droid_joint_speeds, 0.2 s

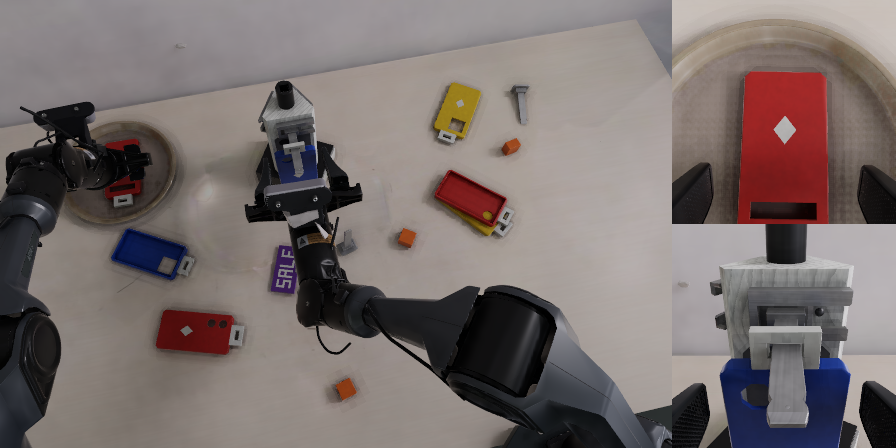R joints 41 134 -77 61 -61 -34, 478 -7 133, 99 -1 -12, -1 -100 1, 80. L joints -2 140 -108 -3 36 2, 584 292 51, 50 -1 -87, -2 -100 0, 80. Camera 116 11 764, 37 -8 -92, -21 -98 0

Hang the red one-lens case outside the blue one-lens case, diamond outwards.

[0.16, -0.12, 0.24, 0.10, -0.14, 0.07, 0.19, 0.00, 0.00, 0.00, 0.00, 0.00, 0.00, 0.20]
